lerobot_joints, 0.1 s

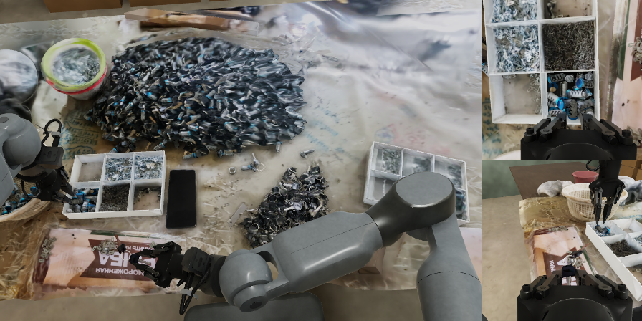R joints 7 72 -71 116 83 -21 37, 322 279 110, 30 79 -53, 94 -35 0, 21. L joints 127 36 -68 -72 -22 1 64, 510 469 63, 0 0 -100, -100 9 0, 22. Camera 127 61 931, 46 -5 -89, -11 -99 0
{"right_j1.pos": 6.8, "right_j2.pos": 72.0, "right_j3.pos": -70.8, "right_j4.pos": 116.5, "right_j5.pos": 82.7, "right_j6.pos": -20.7, "right_j7.pos": 36.8, "right_grip.pos": 24, "left_j1.pos": 126.8, "left_j2.pos": 36.3, "left_j3.pos": -68.2, "left_j4.pos": -71.6, "left_j5.pos": -22.3, "left_j6.pos": 0.6, "left_j7.pos": 64.2, "left_grip.pos": 25}

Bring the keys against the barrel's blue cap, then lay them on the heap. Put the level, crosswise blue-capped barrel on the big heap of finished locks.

{"right_j1.pos": 6.8, "right_j2.pos": 72.0, "right_j3.pos": -70.8, "right_j4.pos": 116.5, "right_j5.pos": 82.7, "right_j6.pos": -20.7, "right_j7.pos": 36.8, "right_grip.pos": 0, "left_j1.pos": 127.3, "left_j2.pos": 36.3, "left_j3.pos": -68.2, "left_j4.pos": -71.4, "left_j5.pos": -22.3, "left_j6.pos": 0.4, "left_j7.pos": 63.8, "left_grip.pos": 24}
